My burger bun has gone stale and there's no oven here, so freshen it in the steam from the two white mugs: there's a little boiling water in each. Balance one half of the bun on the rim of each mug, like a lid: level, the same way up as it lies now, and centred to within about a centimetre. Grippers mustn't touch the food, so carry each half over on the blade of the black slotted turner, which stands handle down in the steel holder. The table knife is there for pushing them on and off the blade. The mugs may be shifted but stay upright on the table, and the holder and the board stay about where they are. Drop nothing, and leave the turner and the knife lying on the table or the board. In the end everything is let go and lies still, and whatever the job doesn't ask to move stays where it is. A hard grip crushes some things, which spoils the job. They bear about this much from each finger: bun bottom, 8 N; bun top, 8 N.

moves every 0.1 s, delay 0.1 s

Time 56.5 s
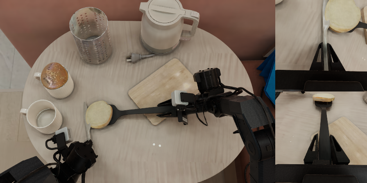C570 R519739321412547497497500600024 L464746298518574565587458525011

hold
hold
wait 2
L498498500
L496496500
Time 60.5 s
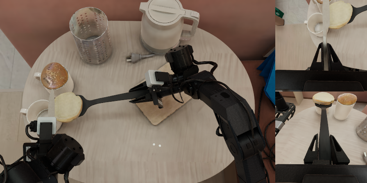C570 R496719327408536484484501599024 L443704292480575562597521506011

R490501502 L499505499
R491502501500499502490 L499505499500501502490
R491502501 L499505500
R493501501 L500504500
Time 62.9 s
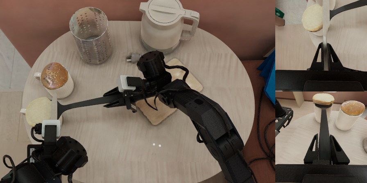C570 R477723324408534483482501598024 L443710292478575562597524505011

R494505500 L501510500
R497503500 L501515500
R499503500 L500517499
R499502500 L499515499
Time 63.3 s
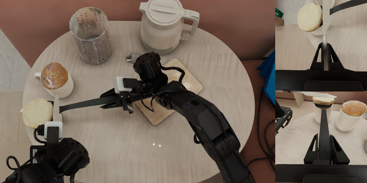C570 R475724323407534483482500598024 L444714292479575563597523505011

R499502500 L499511499
R499502500 L500508499
R500502500 L500507500
L500508500
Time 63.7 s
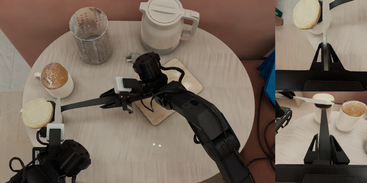C570 R474724323407534483482500598024 L444718292479575562597523505011

L499508499
L499508499
L500506500
L500503500
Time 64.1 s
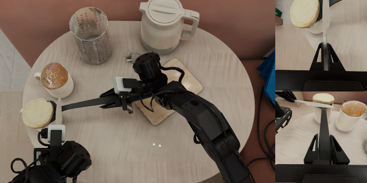C570 R474724323407534483482500598024 L444721292479575562597523505011

hold
hold
hold
R504501501 L498501499
R509501502 L496501499
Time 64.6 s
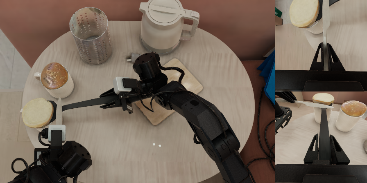C570 R474724323407534483482500598024 L444722292479575562597523505011

R517501504 L496501499
R523499505 L497501499
R528499507 L498501499
R528499507
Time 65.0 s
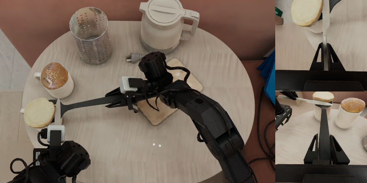C570 R480724325408535484482499598024 L443723292478576562597524505011

R528498507 L500500500
R528498507
R528498507 L500500500
R526498506 L500500500
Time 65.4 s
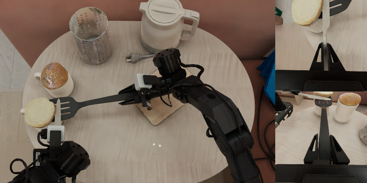C570 R490725327408535484482499598024 L443723292478576562597524505011

R518498504
R515498503 L500500500
R514498502 L500500501
R514498503 L500501500
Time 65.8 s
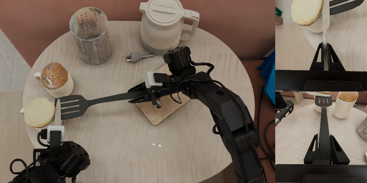C570 R497725328408535484483499598024 L443723292478576562597524505011

R509496502
R508496502 L501500500
R508495501 L503499501
R509495503 L504498501
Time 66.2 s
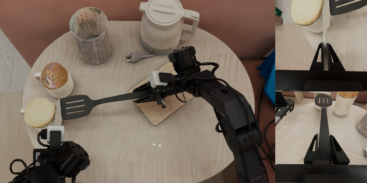C570 R500726329408536484483500598024 L443723292479576562597524505011

R509495503 L505497502
R509495503 L505498501
R507495502 L503499501
R503495502 L502500501
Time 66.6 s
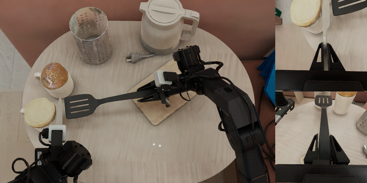C570 R503726329408536484483500598024 L444722292479575562597523505011

R501496501
R501496501
R501496500
R501496500
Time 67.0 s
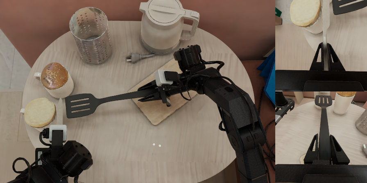C570 R503725329408536484483500599024 L444723292479576562597523505011

R501497501
R501498501
hold
hold
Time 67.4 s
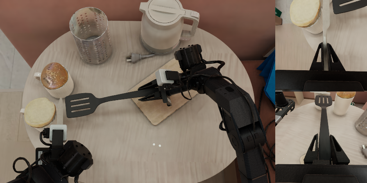C570 R504725330408535484483500598024 L444722292479575562597523505011

hold
R515502498500499499490 L509500504501499499490
R529505497501498499490 L518501508502498498490
R525505500 L515501507
R521509492499499498490 L512508510502500497490
R521514481500496498490 L513514514503500494490
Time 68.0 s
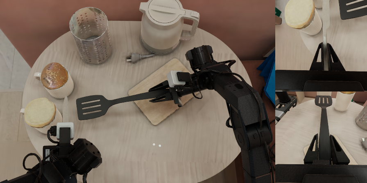C570 R513726329408536483480498598024 L450723295479575563597521507011

R524516477498496498490 L513519515503499494490
R526517478497497499490 L511523514500500495490
R525516475497497499490 L511524515499501495490
R524516473497496499490 L510524515499500495490
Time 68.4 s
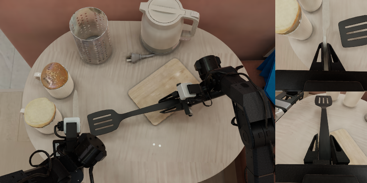C570 R521732320410537477474496596024 L456730301487574566599511507011

R524517474497495499490 L511525515500500495490
R523518476497496499490 L512525514500501496490
R521517479496497499490 L510523512499501497490
R515515483496497499490 L507517508
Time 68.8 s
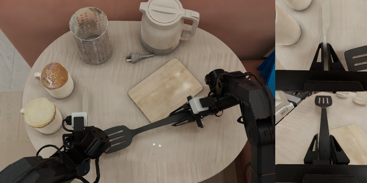C570 R530736311411537472468495594024 L461739307492575566600505506011

R512513487497498499490 L505513507500500498490
R510513489498498499490 L505512505
R509512490497498499490 L504511504500500498490
R507511492497498499490 L503510503
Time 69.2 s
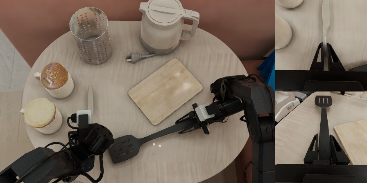C570 R535741307413537468464496593024 L464744310495575566600502506011

R506510493497499498490 L502507503
R505508494 L501506502500500499490
R503508495 L501506501
R502509497499499499490 L499507501
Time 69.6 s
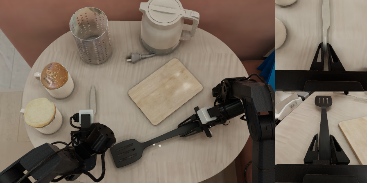C570 R536743305413537466464499593024 L465746311496575566600501506011

R502510497 L499508500
R501508498 L499506500
R501505498 L499503499
R501503498
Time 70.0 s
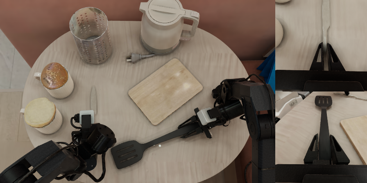C570 R537745305413536466463499593024 L465749311496575566600501506011

R501503498
R501503498
R501502498
R500502499
hold
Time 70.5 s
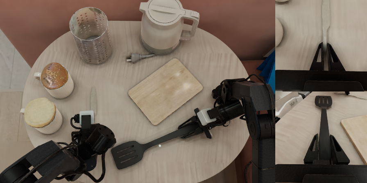C570 R537745304413537466463499593024 L465749311496575566600501506011

hold
hold
hold
R500500500500500500527 L500500500500500500525
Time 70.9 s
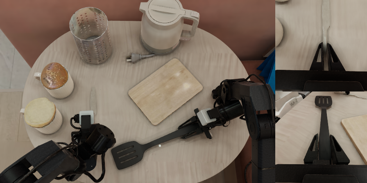C570 R537746304414537466463500593024 L465749310496575566600501506011

R500500500500500500527 L500500500501500500525
R500500500500500500521 L500500500500500500519
hold
hold
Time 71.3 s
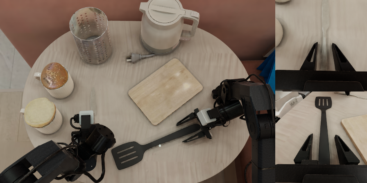C570 R537746304414537466463500593049 L465749311496575566600500506035

hold
hold
R498485499500501501500 L500493500
R495470498500503501500 L500486500
R496473499 L501486502
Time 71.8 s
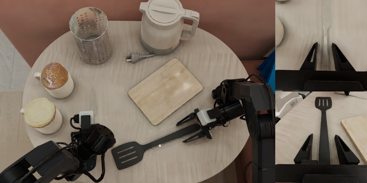C570 R537744304413536466464501593049 L464748310495576565600501506035

R489471498502506504500 L502482502
R481467496500510506500 L501479501
R480465493501510507500 L502473501
R482463494503509508500 L503473500
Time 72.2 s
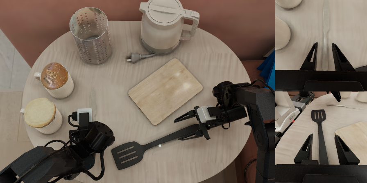C570 R532733304408531476476502597049 L464742310495576565600501506035

R486469495502508507500 L502474497
R488472495502506507500 L502475495
R491474497502505507500 L502475494
R493475498502505506500 L502476493
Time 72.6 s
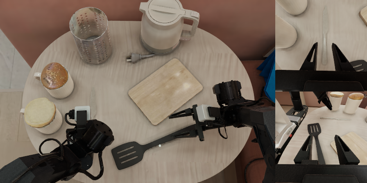C570 R527721304403522488488501599049 L464733309495576565600501506035

R494476498502504506500 L505476493
R495477498502504506500 L507476493
R497479499501503506500 L509479494
R498480499501503506500 L509480495
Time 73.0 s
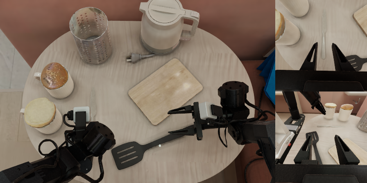C570 R525712305401514495495501600049 L466724306495576565600501506035

R499488499501501503500 L507488497
R499496498 L504494500
R499499498
hold
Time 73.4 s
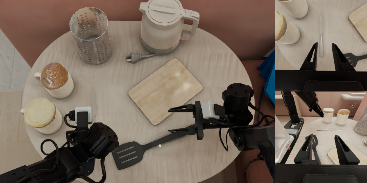C570 R525709305401511497497500600049 L468721305496575566600501506035

hold
hold
hold
hold
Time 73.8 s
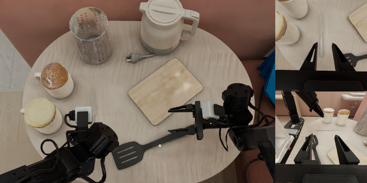C570 R524708305401511497497500600049 L468721305496575566600501506035

hold
hold
hold
hold
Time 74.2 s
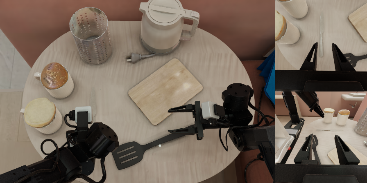C570 R524708304401511497497500600049 L468721305496575566600501506035

hold
hold
hold
hold
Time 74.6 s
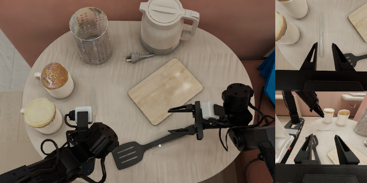C570 R524708304401511497497500600049 L468721305496575566600501506035

done
